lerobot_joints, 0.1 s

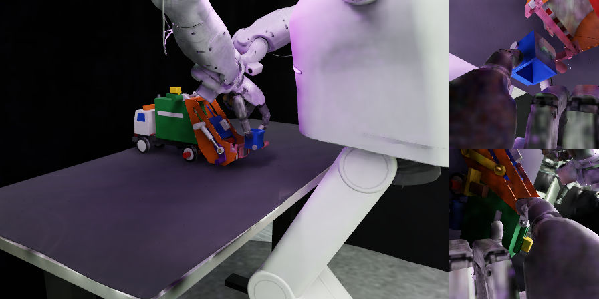R joints 101 -40 -30 70 -40 29 11, 484 -112 183, -49 69 -54, -82 -14 56, 29, tips -40 -76 199, -36 -111 197, -18 -75 99, 1 -78 91, 19 -87 80. L joints 105 -36 -39 107 -130 -11 19, 298 7 101, 3 -12 -99, 4 -99 12, 35, tips -45 74 198, -44 120 199, -17 75 101, 3 76 93, 21 82 84. Camera -227 922 338, 54 -80 -26, -83 -56 0
{"right_j1.pos": 100.8, "right_j2.pos": -40.1, "right_j3.pos": -29.8, "right_j4.pos": 69.9, "right_j5.pos": -40.1, "right_j6.pos": 29.3, "right_j7.pos": 10.6, "right_grip.pos": 31, "right_thumb_x.pos": -39.7, "right_thumb_y.pos": -75.9, "right_thumb_z.pos": 199.3, "right_index_x.pos": -35.8, "right_index_y.pos": -110.9, "right_index_z.pos": 197.4, "right_middle_x.pos": -17.5, "right_middle_y.pos": -74.8, "right_middle_z.pos": 99.2, "right_ring_x.pos": 1.1, "right_ring_y.pos": -78.5, "right_ring_z.pos": 90.6, "right_little_x.pos": 19.3, "right_little_y.pos": -86.8, "right_little_z.pos": 80.1, "left_j1.pos": 104.7, "left_j2.pos": -35.6, "left_j3.pos": -38.6, "left_j4.pos": 107.1, "left_j5.pos": -129.6, "left_j6.pos": -10.8, "left_j7.pos": 18.8, "left_grip.pos": 37, "left_thumb_x.pos": -45.2, "left_thumb_y.pos": 74.2, "left_thumb_z.pos": 197.8, "left_index_x.pos": -44.3, "left_index_y.pos": 120.0, "left_index_z.pos": 199.0, "left_middle_x.pos": -16.6, "left_middle_y.pos": 74.7, "left_middle_z.pos": 100.7, "left_ring_x.pos": 2.8, "left_ring_y.pos": 75.5, "left_ring_z.pos": 92.7, "left_little_x.pos": 20.6, "left_little_y.pos": 82.5, "left_little_z.pos": 84.1}

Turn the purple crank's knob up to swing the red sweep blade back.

{"right_j1.pos": 101.6, "right_j2.pos": -39.5, "right_j3.pos": -29.4, "right_j4.pos": 71.1, "right_j5.pos": -40.8, "right_j6.pos": 26.8, "right_j7.pos": 8.9, "right_grip.pos": 50, "right_thumb_x.pos": -42.9, "right_thumb_y.pos": -68.3, "right_thumb_z.pos": 201.5, "right_index_x.pos": -39.1, "right_index_y.pos": -119.5, "right_index_z.pos": 199.9, "right_middle_x.pos": -17.5, "right_middle_y.pos": -74.8, "right_middle_z.pos": 99.2, "right_ring_x.pos": 1.1, "right_ring_y.pos": -78.4, "right_ring_z.pos": 90.7, "right_little_x.pos": 19.3, "right_little_y.pos": -86.8, "right_little_z.pos": 80.0, "left_j1.pos": 104.7, "left_j2.pos": -35.6, "left_j3.pos": -38.6, "left_j4.pos": 107.1, "left_j5.pos": -129.6, "left_j6.pos": -10.8, "left_j7.pos": 18.8, "left_grip.pos": 0, "left_thumb_x.pos": -45.3, "left_thumb_y.pos": 73.9, "left_thumb_z.pos": 197.9, "left_index_x.pos": -44.2, "left_index_y.pos": 119.6, "left_index_z.pos": 198.9, "left_middle_x.pos": -16.6, "left_middle_y.pos": 74.7, "left_middle_z.pos": 100.7, "left_ring_x.pos": 2.8, "left_ring_y.pos": 75.5, "left_ring_z.pos": 92.7, "left_little_x.pos": 20.6, "left_little_y.pos": 82.5, "left_little_z.pos": 84.1}
